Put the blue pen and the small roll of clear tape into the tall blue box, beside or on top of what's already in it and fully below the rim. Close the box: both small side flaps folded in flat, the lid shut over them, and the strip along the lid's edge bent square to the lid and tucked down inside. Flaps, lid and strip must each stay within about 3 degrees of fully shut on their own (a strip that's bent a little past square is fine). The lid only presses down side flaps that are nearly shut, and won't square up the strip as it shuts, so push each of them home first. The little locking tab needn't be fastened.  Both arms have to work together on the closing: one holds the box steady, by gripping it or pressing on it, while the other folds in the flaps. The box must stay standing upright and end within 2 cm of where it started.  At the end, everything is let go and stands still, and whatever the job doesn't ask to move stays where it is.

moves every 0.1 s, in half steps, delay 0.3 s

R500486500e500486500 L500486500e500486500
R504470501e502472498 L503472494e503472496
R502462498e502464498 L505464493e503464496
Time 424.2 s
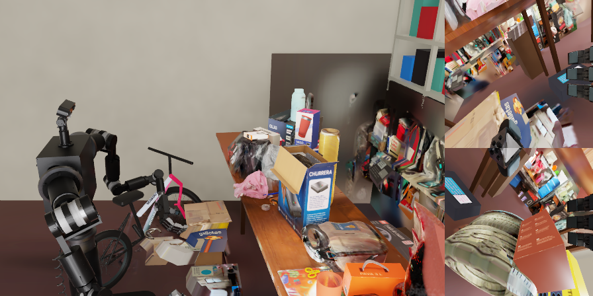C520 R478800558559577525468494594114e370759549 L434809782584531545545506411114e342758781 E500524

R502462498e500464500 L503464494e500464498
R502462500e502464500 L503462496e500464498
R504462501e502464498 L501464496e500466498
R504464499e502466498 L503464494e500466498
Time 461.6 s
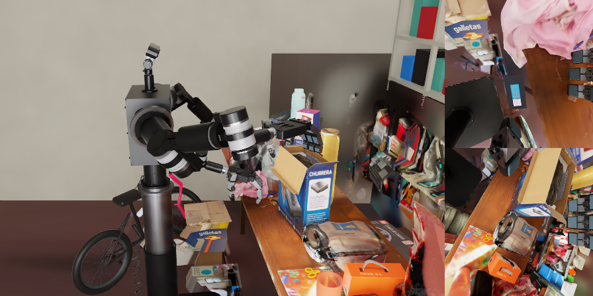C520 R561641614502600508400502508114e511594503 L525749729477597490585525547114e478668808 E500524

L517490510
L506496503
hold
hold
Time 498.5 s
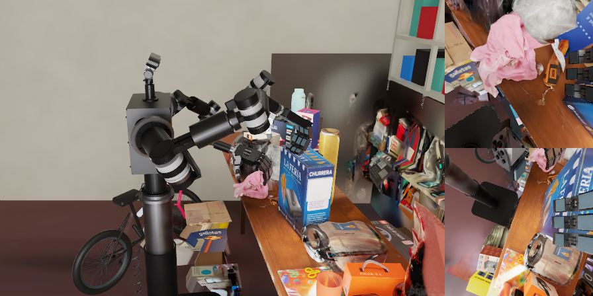C520 R558640651451586489415455526090e524590554 L534724735486597521595507529114e474662825 E500524

R498496500
hold
hold
hold
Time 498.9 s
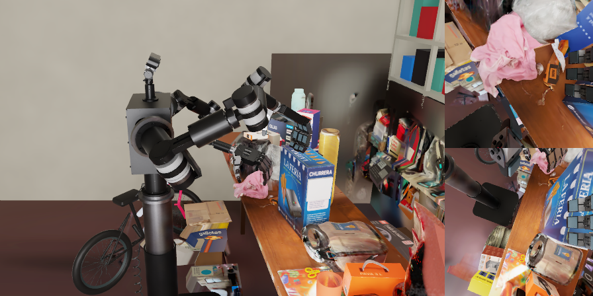C520 R556638651451586489415455526114e523588554 L534724735486597521595507529114e474662825 E500524

hold
hold
hold
hold
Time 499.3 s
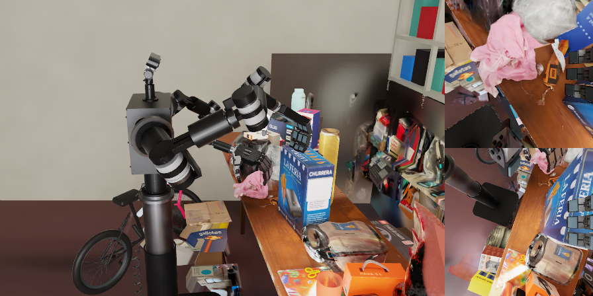C520 R555638651451586489415455525114e523588554 L534724735486597521595507529114e474662825 E500524

hold
hold
hold
hold
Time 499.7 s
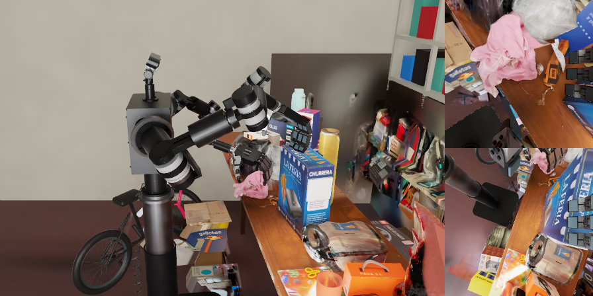C520 R555638651451586489415455525114e523588554 L534724735486597521595507529114e474662825 E500524

hold
hold
hold
hold
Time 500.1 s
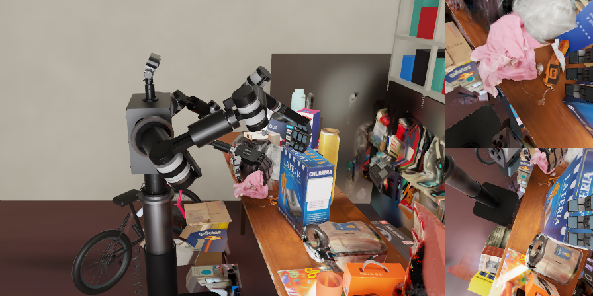C520 R555638651451586489415455525114e523588554 L534724735486597521595507529114e474662825 E500524

done
